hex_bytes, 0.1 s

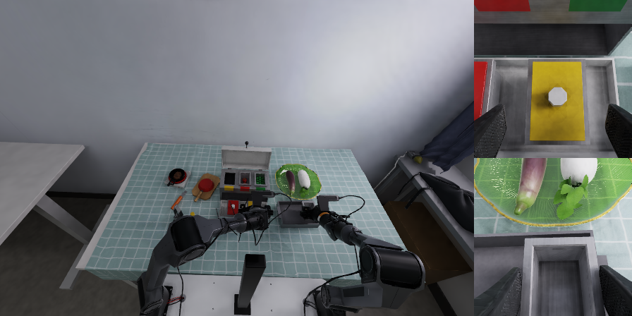R 359 780 445, 0 68 73, 100 0 1, 60. L 96 774 435, 2 80 60, 100 0 -4, 78. Camera 865, 2 71 70, 100 -2 0

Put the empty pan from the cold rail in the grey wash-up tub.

7E27FB8177FD80880976580080080080080080037E
